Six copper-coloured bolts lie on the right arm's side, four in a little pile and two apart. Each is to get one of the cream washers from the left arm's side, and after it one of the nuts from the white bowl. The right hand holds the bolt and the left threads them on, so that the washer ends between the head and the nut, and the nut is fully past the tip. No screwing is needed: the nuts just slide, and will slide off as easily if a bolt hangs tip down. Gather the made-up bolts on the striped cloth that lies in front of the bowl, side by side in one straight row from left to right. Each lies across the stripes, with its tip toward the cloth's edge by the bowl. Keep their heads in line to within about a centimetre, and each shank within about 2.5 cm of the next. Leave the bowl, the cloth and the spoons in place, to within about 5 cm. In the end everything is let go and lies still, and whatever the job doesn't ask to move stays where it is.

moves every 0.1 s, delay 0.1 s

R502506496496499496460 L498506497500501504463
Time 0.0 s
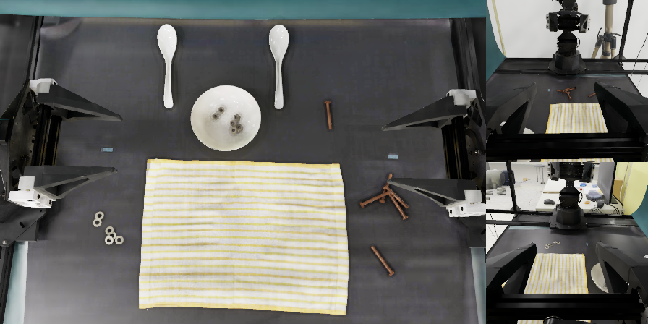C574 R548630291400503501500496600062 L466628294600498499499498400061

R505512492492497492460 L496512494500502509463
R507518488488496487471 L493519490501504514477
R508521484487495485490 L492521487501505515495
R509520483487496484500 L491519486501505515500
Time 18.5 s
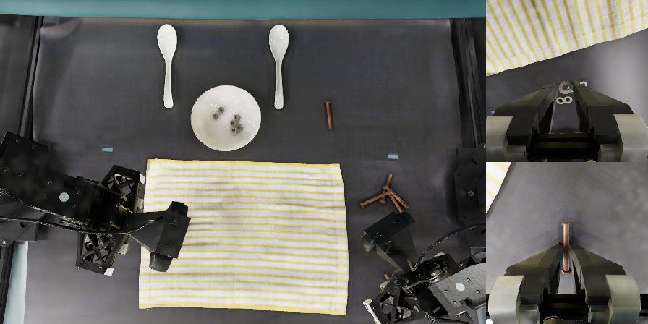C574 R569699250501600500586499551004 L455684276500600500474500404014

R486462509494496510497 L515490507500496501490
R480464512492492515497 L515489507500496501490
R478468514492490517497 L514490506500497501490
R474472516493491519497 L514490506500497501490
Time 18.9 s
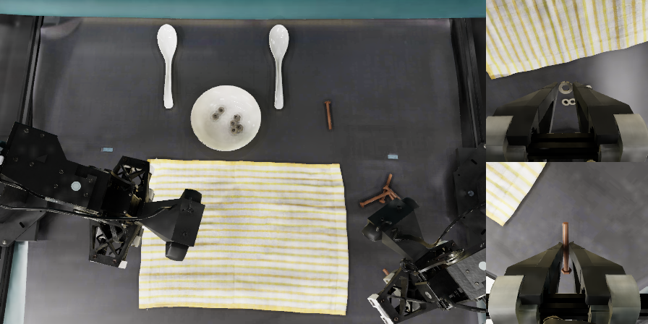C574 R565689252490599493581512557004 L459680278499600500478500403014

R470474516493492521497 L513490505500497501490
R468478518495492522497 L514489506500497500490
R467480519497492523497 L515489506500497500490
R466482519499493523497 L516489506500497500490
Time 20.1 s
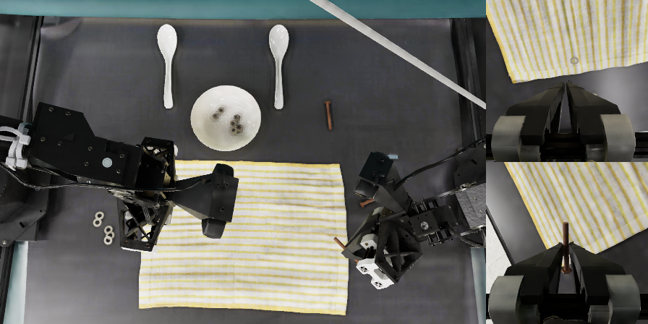C574 R544678264446582482548548573004 L469673282499600500485499401000

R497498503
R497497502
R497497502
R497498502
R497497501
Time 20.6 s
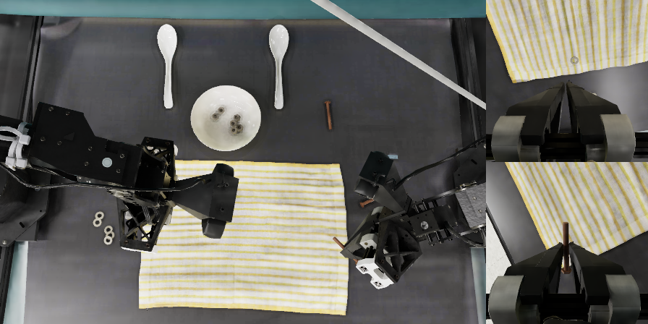C574 R543678265445581482548549573004 L469673282499600500485499401000

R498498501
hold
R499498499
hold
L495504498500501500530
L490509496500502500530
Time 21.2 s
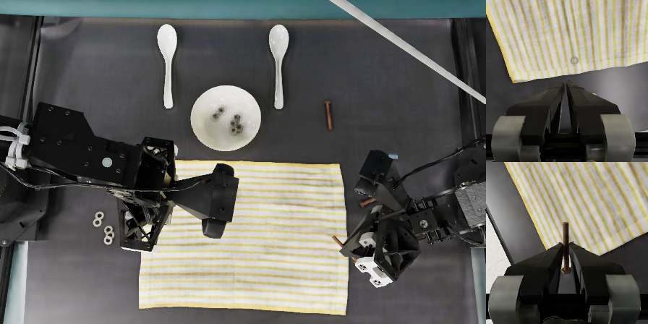C574 R543678265444581482548549573004 L470673282499600500485499401004

L485520494500503500521
L483528493500503500500
L484533495500503500500
L486534496
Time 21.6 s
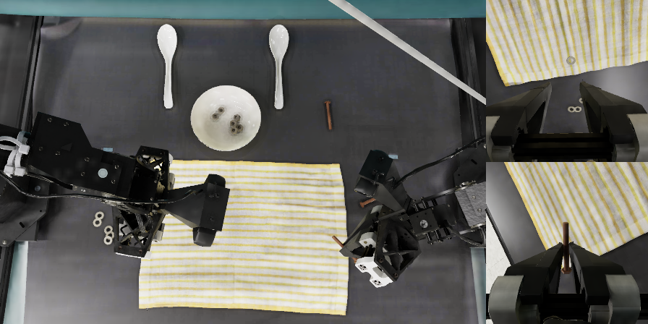C574 R543678265444581482548549573004 L466681280500600500482499402029

L490525498
L492524498500502501500
L493524499
L492524499
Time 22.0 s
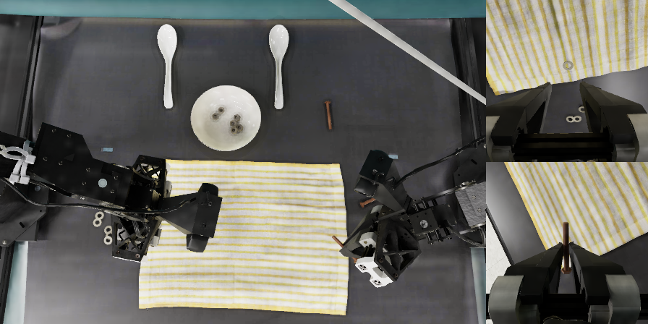C574 R543678265444581482547549573004 L464688279501600499481499402029

L493521499
L493518499
L493516500
L493514499
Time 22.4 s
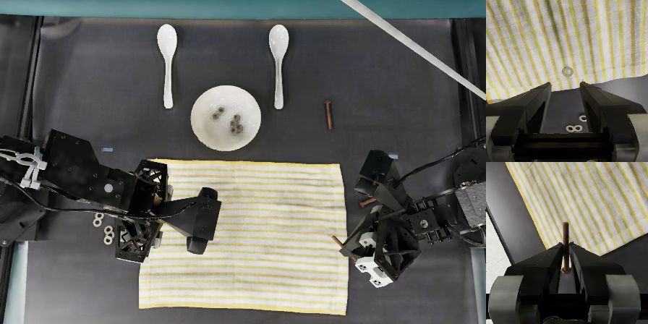C574 R543678265444581482547549573004 L464692279501600499481499402029

L493514500
L493514500
L493513500
L493511500
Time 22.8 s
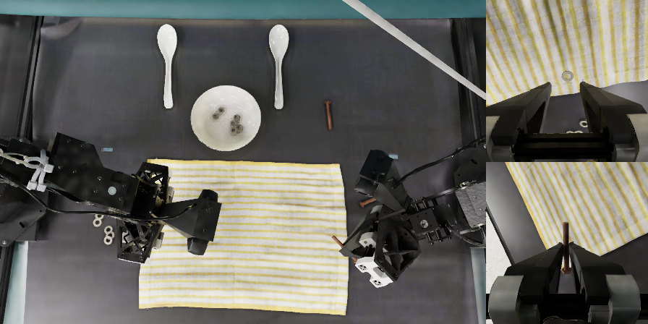C574 R543678265444581482547549573004 L464696279501600499481499402029

L494507499
L494506500
L493506500
L494506500
L494506500
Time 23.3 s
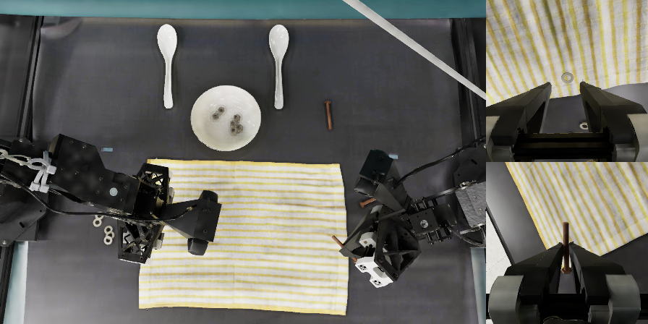C574 R543678265444581482547549573004 L463697279501600499481499402029

L495504499
L497502500
hold
hold
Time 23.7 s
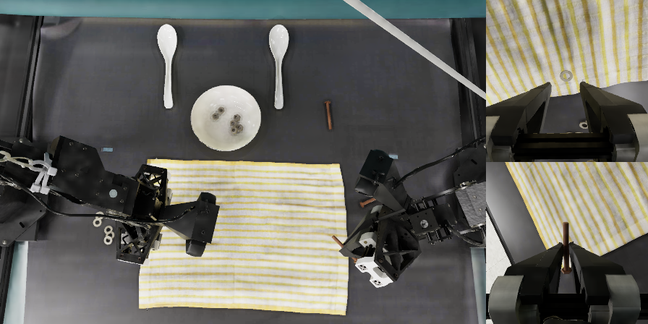C574 R543678265444581482547549573004 L462698279500600499480499402029

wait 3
L499503500
L499506500
L498508499
L499508499501500499500
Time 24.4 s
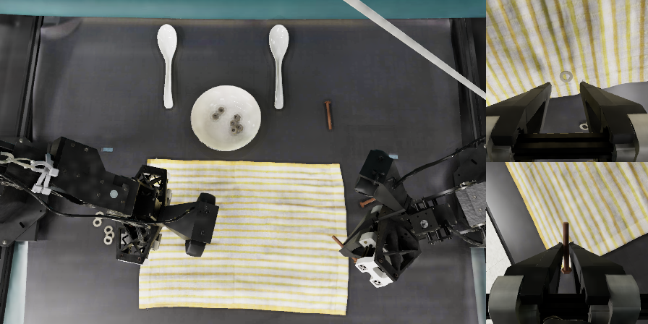C574 R543678265444581482547549573004 L462699279500600499480499402029

L500508499
L500509499
L500507500
L499506500
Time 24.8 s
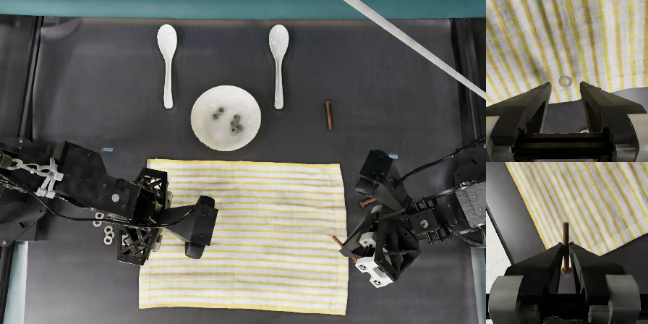C574 R543678265444581482547549573004 L462702279500600500479500402029

L499507500
L499505500
L500502500
L500502500
